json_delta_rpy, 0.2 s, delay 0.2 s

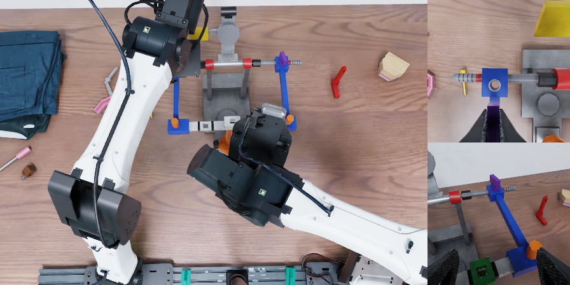R 292 -49 251, 89 -31 -34, -31 -95 6, 59. L 430 133 240, 45 6 -89, 3 -100 -6, 7. Camera 22 55 891, 33 0 -94, -1 -100 0

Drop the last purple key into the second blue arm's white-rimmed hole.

{"left": {"position": {"x": 15.3, "y": -1.5, "z": -11.6}, "rotation": {"roll": 0.4, "pitch": 0.9, "yaw": -0.1}, "grip": 0.01}}
